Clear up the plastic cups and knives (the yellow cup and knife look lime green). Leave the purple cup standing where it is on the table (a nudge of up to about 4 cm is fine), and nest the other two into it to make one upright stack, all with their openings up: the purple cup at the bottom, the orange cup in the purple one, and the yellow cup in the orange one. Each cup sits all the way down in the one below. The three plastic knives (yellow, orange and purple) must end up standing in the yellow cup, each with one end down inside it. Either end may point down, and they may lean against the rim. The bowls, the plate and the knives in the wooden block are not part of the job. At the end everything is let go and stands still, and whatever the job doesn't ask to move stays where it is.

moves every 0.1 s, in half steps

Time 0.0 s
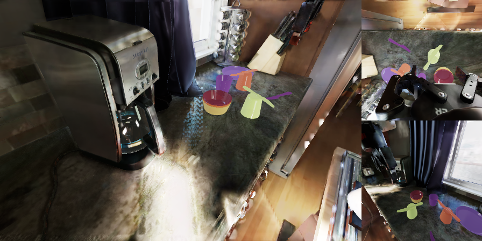C538 R585533388509597523437523426088e662468285

R500500500496500502460
R500500500494500506460
R498500499486500513460
R497500498476500521469
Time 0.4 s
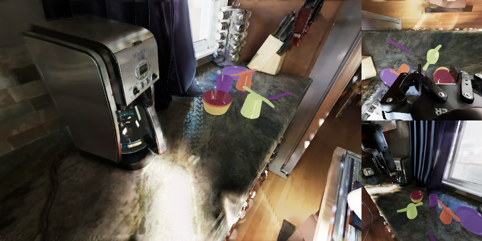C538 R585533387506598520435519426063e663468286

R497498498473498524478
R496494500472498525487
R488508514477502517500
R479522525483508509500
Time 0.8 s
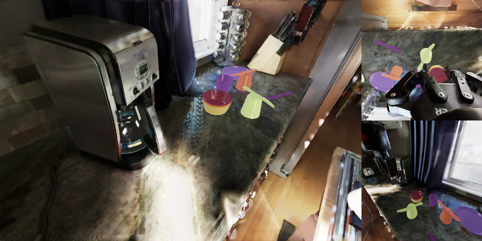C538 R586534388496599510433504426045e664467288

R471544539487514502500
R461560552491518500500
R461570561494524499500
R470552549496520500500
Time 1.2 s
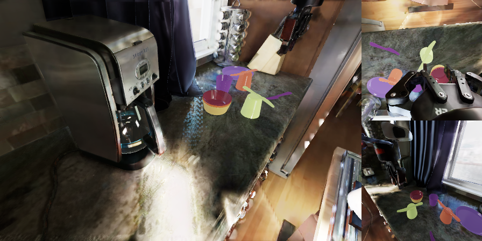C538 R582543394497600505428501431045e657464295

R471552550496522500500
R472554553496524500500
R471562559496526500500
R476550551497522501500
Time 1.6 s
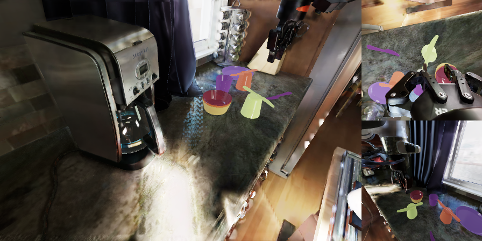C538 R579551399498600504422501437045e651462302

R475556552497522501500
R474560554497524501500
R472568558496526500500
R477554549496522500500
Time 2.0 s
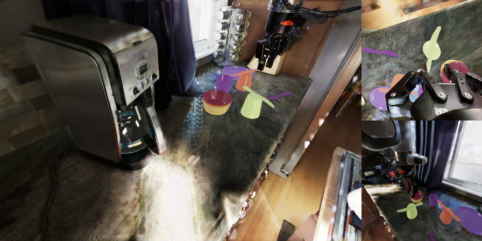C538 R576561406500600503416501446045e643460310

R477554549496520500500
R478550547497520501500
R478546543497520501500
R480542539497518501500
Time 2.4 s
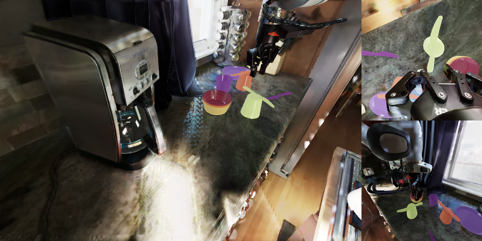C538 R573570411501600501412501453045e636461318

R485530531499514502500
R488524525499512502500
R491520520498510503500
R493518517498510503500
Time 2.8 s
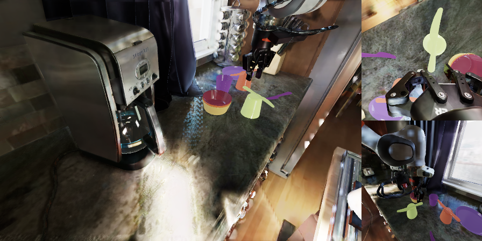C538 R572574414501600500410501457045e632461322

R493516517501510503500
R493516517501508503500
R492512514501508503500
R494512510501506503500
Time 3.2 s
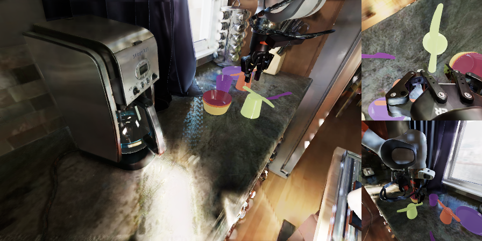C538 R572577415501600500409501458045e631462323

R495514509
R495510509
R496506507
R497504505
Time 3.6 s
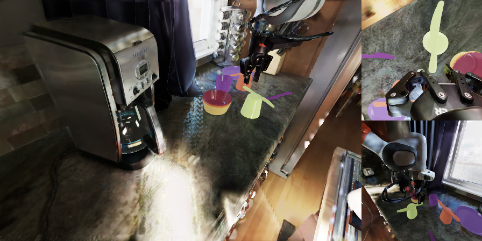C538 R571578415501600500409501459045e630462324

R497500505
R497500505
R497500505
R497500505
R497500505
R497500505
R500500504
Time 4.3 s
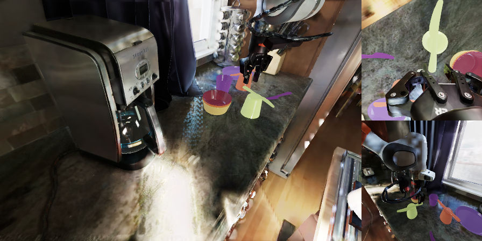C538 R571578416500600500409500460045e630462324

hold
hold
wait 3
R500504500
R500510500
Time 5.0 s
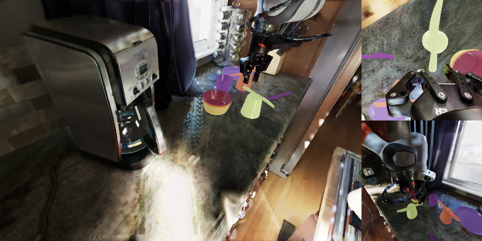C538 R571578416500600500408500460045e630462324

R501526498
R502538497
R503544495
R503546495
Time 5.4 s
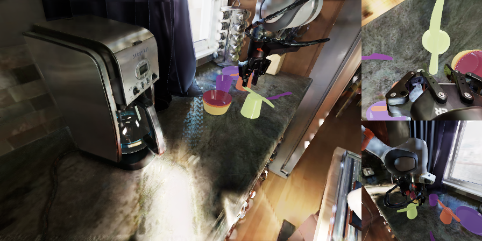C538 R571583416500600500408500461045e628463326

R503534495
R503524495
R503514495
R503506495
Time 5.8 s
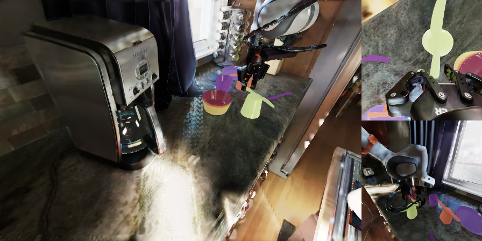C538 R571587416500600500408500461045e627463328

R503502495500498500460
R503502495500498500460
R503502495500498500460
R503502495500498500468
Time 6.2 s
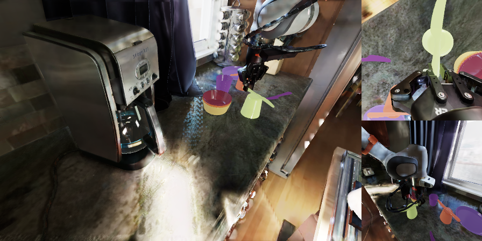C538 R571587416500600500408500461022e627463328

R503502495500498500477
R503502495500498500480
R503502495500498500480
R503502495500498500480
R503502495
R503502495
R503502495
R503502495
R503496495
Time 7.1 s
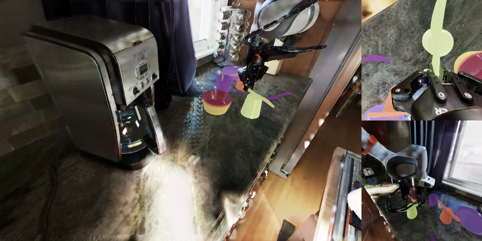C538 R571587416500600501408500461021e627463328

R503490495
R504474498
R506460501
R518462522498496499490
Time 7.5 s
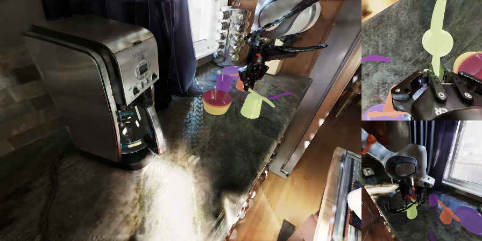C538 R571586416499600501408500460021e627463328

R531470538498492499490
R543492557497488498490
R547512571497488498490
R542522572497488498490
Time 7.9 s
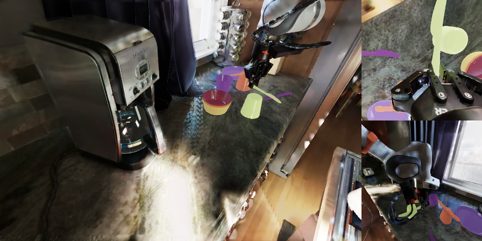C538 R578586422499600501411500455021e628463329

R530544572497488498490
R521556572498486499490
R514560568498488499490
R506560559498488499490
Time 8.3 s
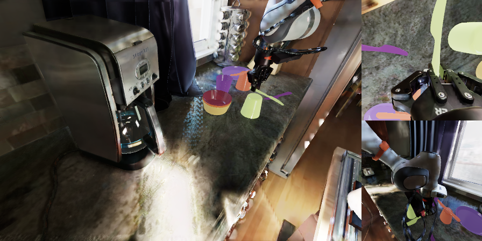C538 R584594428500600500414500449021e624466335

R499552550500490500490
R494542543500492500490
R492534534
R491524532
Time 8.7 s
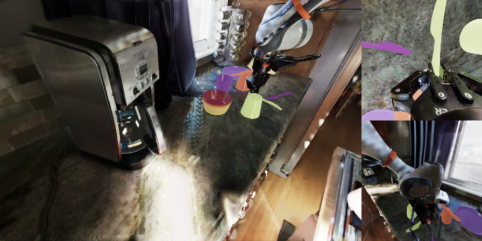C538 R585602431500600499416500446021e621469341

R490518529502498501490
R489514528
R488512525
R489508524
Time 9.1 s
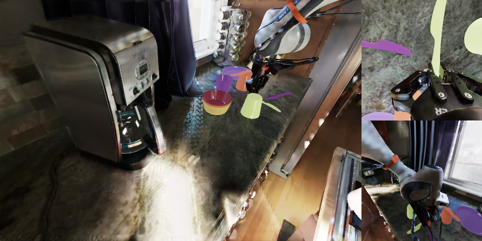C538 R586605432501600500416500445021e620470343

R487508523
R487508523
R488506521
R488504521
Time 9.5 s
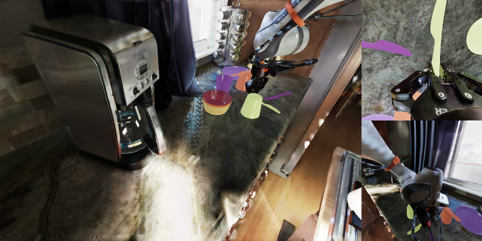C538 R586607432501600500416500445021e619470344

R488502521
R486498520
R486498520
R486496520
R486496520
R486496520
R486496520
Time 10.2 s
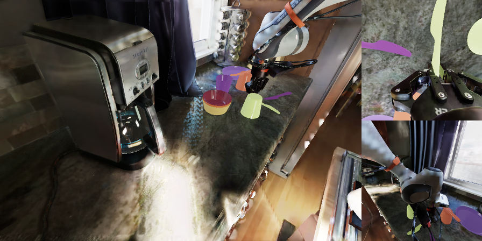C538 R586607432501600500416500445021e619471344

R486496520
R487498518
R492500514
R496502507
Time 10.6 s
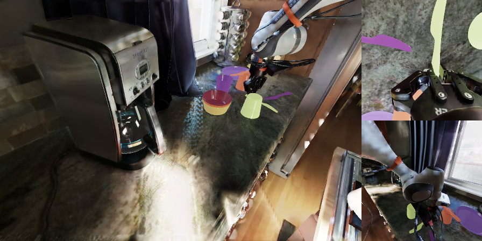C538 R584607434500600501416500445021e618471345

hold
hold
hold
hold
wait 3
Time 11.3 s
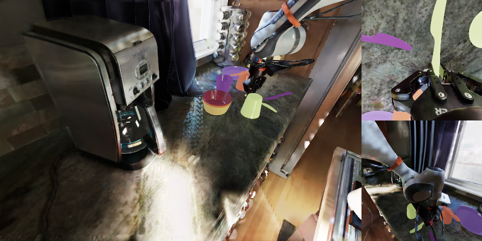C538 R584607435500600501416500445021e618472345

R502498497498498499524
R502498497498498499524
R501498498498498499524
R501498498498500499515
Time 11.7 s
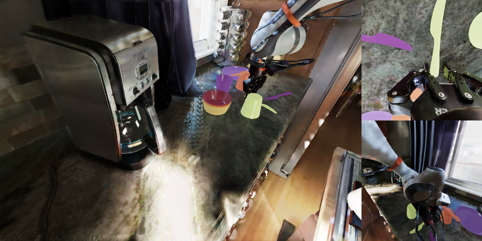C538 R584607435500600500417500445038e618472345

R501498498498500499507
hold
hold
hold
hold
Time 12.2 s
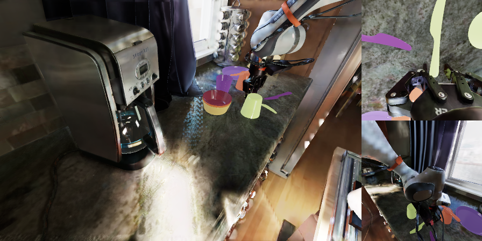C538 R584607434500600500417500445045e618472345

hold
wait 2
R500492500
R500484500
R502464501500492500500
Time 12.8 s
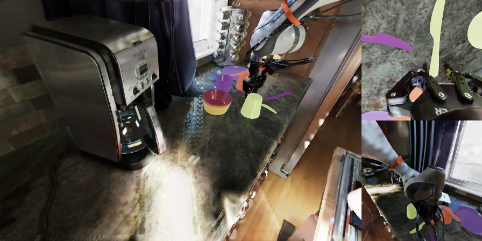C538 R584606434500600499417500445045e618472345

R502448501502486501500
R505432503502470501500
R508420502503458499500
R512416507503450499500
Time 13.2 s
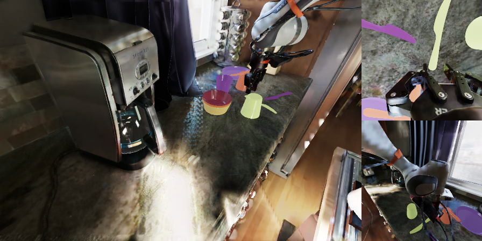C538 R583600436499600499424499435045e620470343

R514418512503446499500
R517424519501444498500
R517428526501442498500
R518434533501442498500
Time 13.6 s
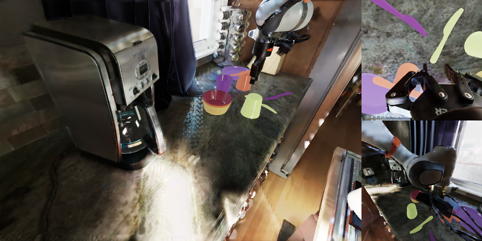C538 R585588440499600499447498415045e623468341

R518440538503442499500
R519444543504444498500
R520448546502444497500
R520454550502444497500
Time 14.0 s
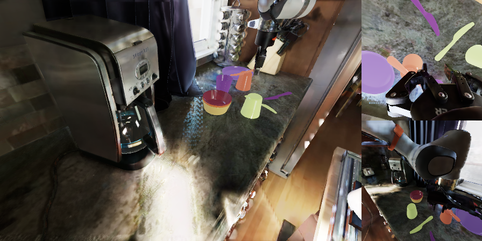C538 R587579446498600499474499404045e624468341

R520460558502442497500
R519468564502442497500
R519476568502442497500
R518482573502444497500
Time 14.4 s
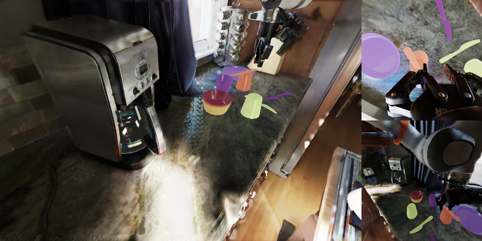C538 R590573454499600499503499400045e624470345

R517486574502444497500
R516494573502444497500
R514500568499448497500
R510504556499460497500
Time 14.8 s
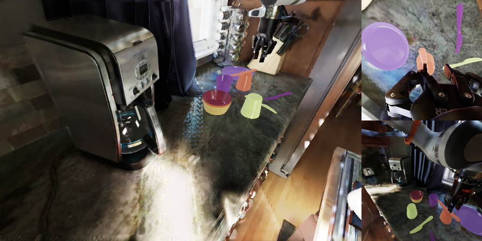C538 R593572463499600499530500405045e623473351

R506514547501466498500
R502520538501470498500
R500520528501476498500
R500520521501482498500
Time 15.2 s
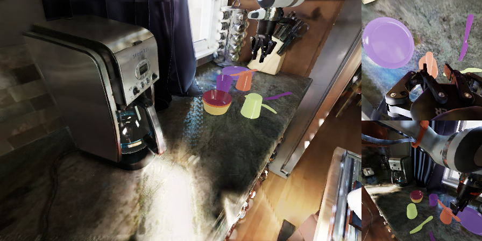C538 R594574467500600499543499410045e622476355

R498518515501488498500
R499518511503490499500
R499516511503494499500
R499516511
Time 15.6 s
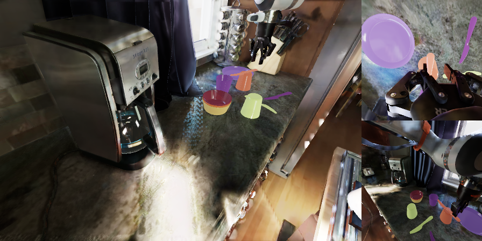C538 R594577467500600498547498412045e622477357

R499516511
R498512512
R498508512
R498506512
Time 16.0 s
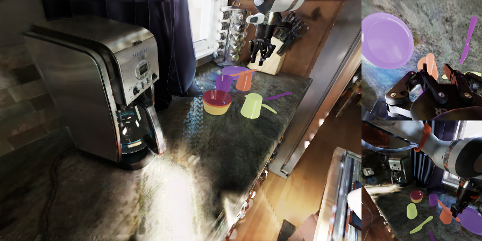C538 R595578467501600497547497412045e622478357

R497504514506498501500
R497504514506498501500
R497504514506498501500
R497504514506500501500
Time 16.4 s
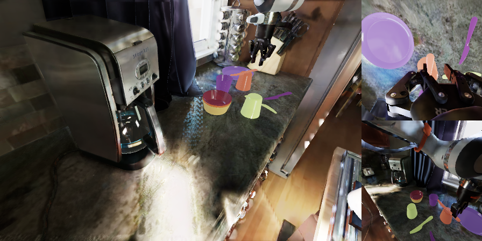C538 R595578467500600497548497412045e622478357

R497504514506500501500
R495504513506500501500
R495504513506500501500
R495504513506500501500
R495504513506500501500
R496504511
R499504506
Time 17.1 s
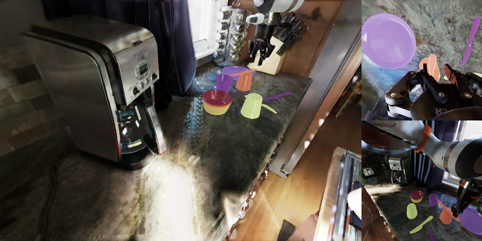C538 R594578469500600499548499412045e622478357

hold
hold
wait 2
R501506498
R499512497
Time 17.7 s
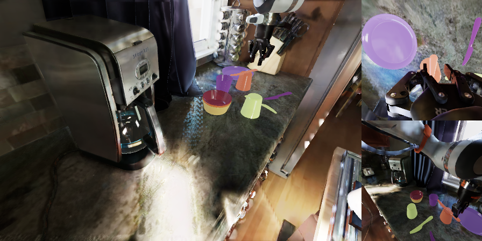C538 R594578469500600500548500412045e622478358

R500526496500498500500
R500540496500496500500
R500546496
R500546496
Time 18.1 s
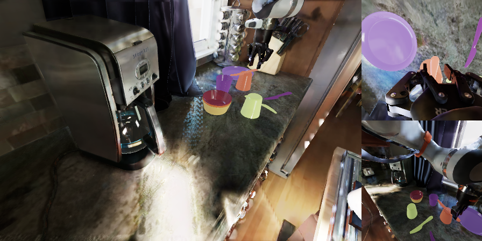C538 R594583469500600500549500413045e621479358

R500534496
R500522496
R500510496
R500504496
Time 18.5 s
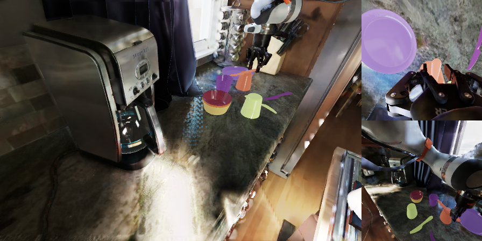C538 R594587469500600500549500413045e621480360

R500502496500498500460
R500502496500498500460
R501502494500498500460
R501502494500498500468
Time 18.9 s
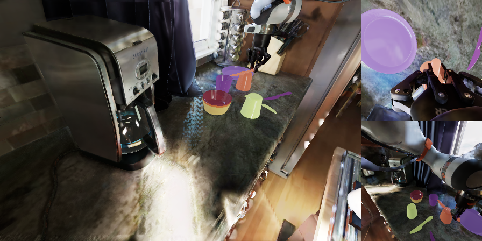C538 R594587469500600500549500413022e621480360

R501502494500500500477
R501502494500500500479
R501502494500500500479
R501502494500500500479
R501502494
R501502494
R501502494
R501500494
R501492494
